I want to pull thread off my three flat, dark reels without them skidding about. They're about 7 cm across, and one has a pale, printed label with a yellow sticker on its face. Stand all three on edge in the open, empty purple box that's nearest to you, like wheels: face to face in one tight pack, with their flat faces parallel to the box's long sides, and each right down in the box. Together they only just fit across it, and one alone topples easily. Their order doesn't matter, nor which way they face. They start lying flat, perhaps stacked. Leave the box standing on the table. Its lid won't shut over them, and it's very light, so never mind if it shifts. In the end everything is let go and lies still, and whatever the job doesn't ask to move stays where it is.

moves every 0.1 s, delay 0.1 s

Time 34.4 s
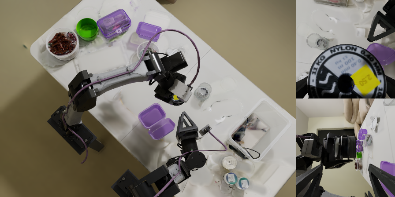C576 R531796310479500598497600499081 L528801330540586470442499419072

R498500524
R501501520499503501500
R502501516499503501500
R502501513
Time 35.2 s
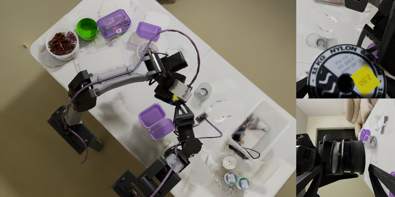C576 R528795321479500598498600500081 L528802330540586470442499419072

R500503509
R501504507
R501504503
R502504501
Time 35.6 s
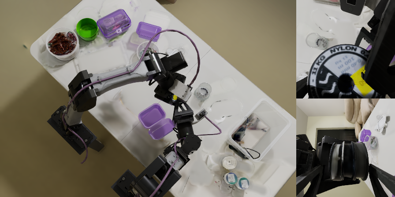C576 R528795324480500598498600500081 L528802330540586470442499419072

R501503500
R501503500
R501503500
R500503500
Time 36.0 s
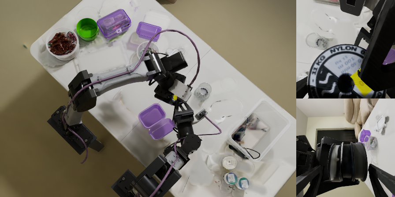C576 R528795324480501598497600499081 L528802330540586470442499419072

hold
hold
hold
hold
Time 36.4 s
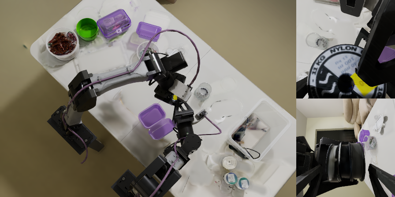C576 R528796324480501598496600498081 L528802330540587470442499419072

hold
R500499500501500500460
R500499500501500500460
R500499500501500500477
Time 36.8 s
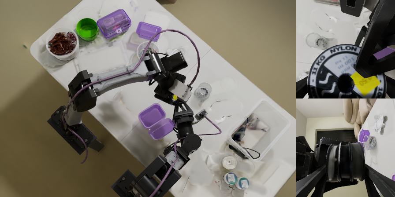C576 R528796324480501598496600498058 L528802330540587470442499419072

R500499500501499500484
R500499500501499500484
R500499500500499500484
L500499500500500500517
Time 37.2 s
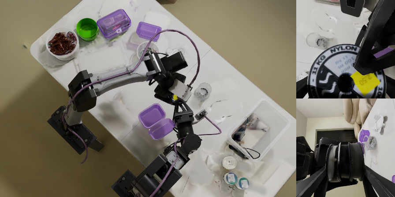C576 R528796324480501598496600498055 L528802330540587470442499419072

L500499500500500500517
L500499500500500500513
hold
R500498500
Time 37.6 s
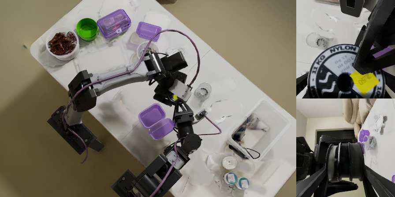C576 R528796324480501598496600498055 L528802330540587470442499419087

R499498499
R499498499 L490498505
R499498499 L480496511500501501500
R498498500 L470494520
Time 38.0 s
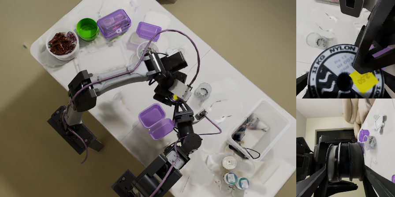C576 R528797324480502598495600497055 L528803331540587470442498419087

R499497500 L464489526
R499498500 L462485527
R500498499 L472486515499503498500
R498499499498500498490 L477488516498504498500
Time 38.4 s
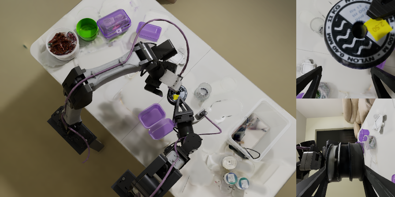C576 R528797324480502598495600497055 L518802341539588472444499417087

R496501498496499497490 L480490520498504498500
R495503498493499496490 L479489527498504498500
R496506499493499498490 L484489526499503498500
R495510499490499498490 L486493526498503499500
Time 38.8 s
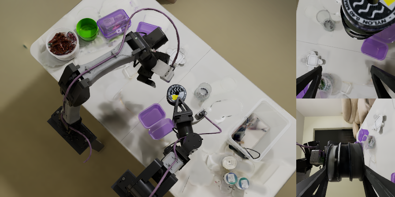C576 R527795323479505598499600495055 L512799351541587473444501417087

R492513498487498498490 L485497525497504500500
R492512498487498497490 L486498523496503500500
R488515496482497495490 L487497520496503500500
R485523493477497495490 L489497513496503500500
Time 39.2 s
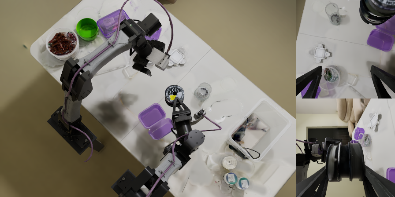C576 R526795323478514596503599486055 L508797361541587474444501417087

R482524492472496493490 L494497503496503500500
R481524490469496492490 L497499497496503500500
R481524488467496492490 L498499495496502500500
R480526485466496491490 L499499496497502499500
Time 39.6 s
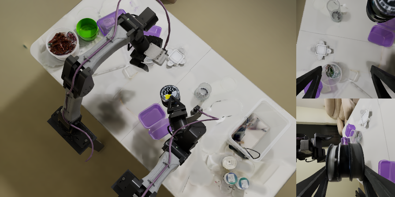C576 R521795323476535591514594468055 L506797364540588473443501418087

R480527482466496491490 L500499496497501499500
R480526481466495491490 L500499496497501499500
R482523480467496490490 L500500497497501499500
R483521480467496490490
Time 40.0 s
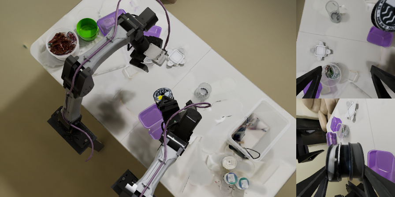C576 R515796321476560576526580446055 L506797363540587471442500419087

R484524480466496490490
R485525480465496491490
R487526480465497490490
R488524479466497490490
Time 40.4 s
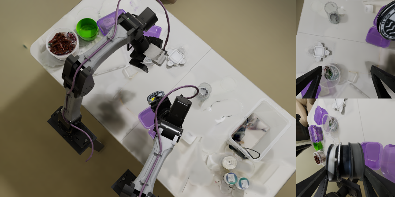C576 R510797320480580557538560430055 L506797363541586470442499419087

R489525479467497489490
R491525479467497489490
R493526480468498489490
R495525480471498490490
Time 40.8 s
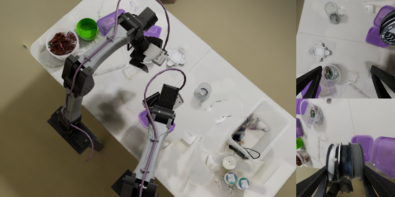C576 R505800319486593534549537421055 L506797363541586470442499419087

R497522480474499491490
R499520481477500492490
R499517484479500493490
R499517485480500493490
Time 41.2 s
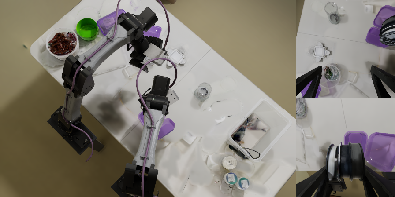C576 R503804318492598517554518418055 L506797363541586470442499419087

R499516485482500494490
R499515484483501495490
R501512485486501496490
R502510485488502497490
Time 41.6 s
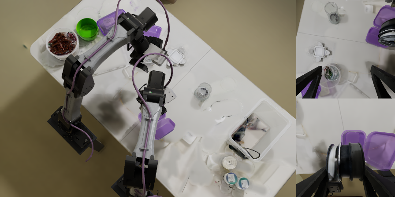C576 R502806318496600508556509418055 L506797363541586470442499419087

R502509486490502498490
R501508486490502498490
R501508487491502498490
R501508487491502498490
